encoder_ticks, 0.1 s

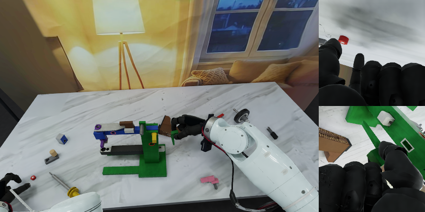R joints -74 -57 62 -94 -24 -6 26, 478 -66 163, -13 89 -44, -99 -7 15, 12, tips 21 -134 197, 28 -139 193, -1 -111 118, 8 -116 107, 22 -114 97. L joints 53 -104 166 -88 133 -52 3, 362 527 29, 68 -33 -65, 38 92 -6, 33, tips -16 135 199, -6 166 192, -10 125 107, -2 127 93, 8 125 80. Camera 77 -4 704, 72 -1 -70, -4 -100 -2
1204,1396,2755,976,1771,1984,2348,12,21,-134,197,28,-139,193,-1,-111,118,8,-116,107,22,-114,97,2655,867,3937,1051,3564,1452,2085,33,-16,135,199,-6,166,192,-10,125,107,-2,127,93,8,125,80

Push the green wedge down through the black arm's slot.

1191,1384,2769,961,1797,2029,2355,0,21,-134,197,28,-139,193,-1,-111,118,8,-116,107,22,-114,97,2654,869,3941,1052,3559,1451,2088,31,-16,135,199,-6,166,192,-10,125,107,-2,127,93,8,125,80
